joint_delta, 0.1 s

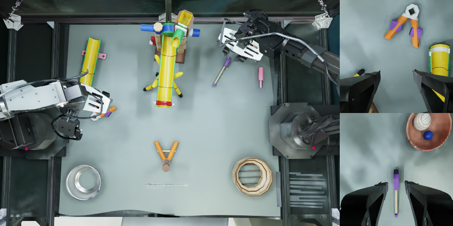R joints -50 9 23 0 57 71, 268 -229 54, 0 0 -100, -50 -86 0, 25. L joints 20 -19 36 5 67 128, 113 219 144, 11 -7 -99, 36 93 -3, 44. Camera 3 -2 854, 7 0 -100, 0 -100 0

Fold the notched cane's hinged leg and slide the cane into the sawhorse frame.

R500500500500500500501 L560502547470494506501
